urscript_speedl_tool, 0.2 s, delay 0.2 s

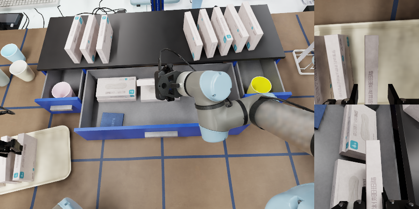R -26 672 400, -51 72 47, -3 -56 83, 21. L -537 683 137, 0 100 0, 98 0 17, 44. Camera 808, -5 91 41, 100 5 0

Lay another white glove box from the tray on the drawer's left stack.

speedl(in_tool([0.000, -0.002, 0.000, 0.00, 0.00, 0.00]), a=5) # right
rq_move(226) # right
speedl(in_tool([0.000, 0.001, 0.002, 0.00, 0.00, 0.00]), a=5) # left
rq_move(127) # left
